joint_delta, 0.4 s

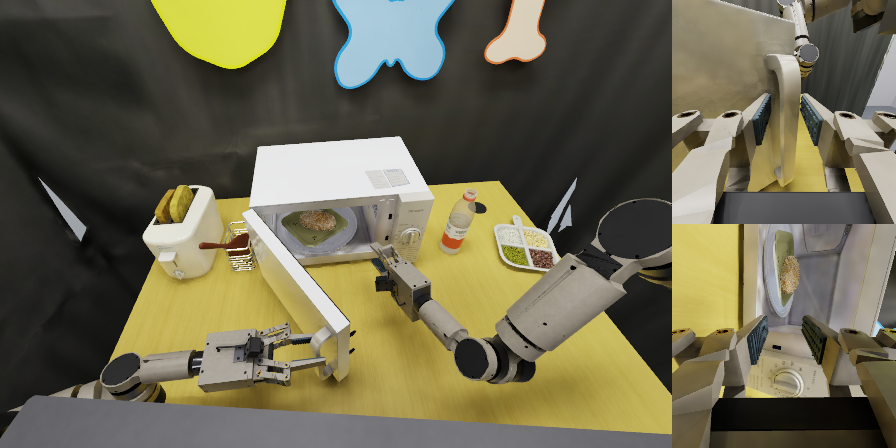R joints -19 98 117 86 -13 -78 -124, 509 -57 138, 86 39 -33, 30 14 94, 37. L joints -80 -63 148 -114 75 -19 -79, 268 59 174, 17 -98 -2, -99 -17 0, 31. Base. Head 3 45. Camera 75 7 673, 70 5 -71, 6 -100 -2

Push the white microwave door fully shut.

R469493476496484426521519 L495465528511551563466501 B500500500 E500499
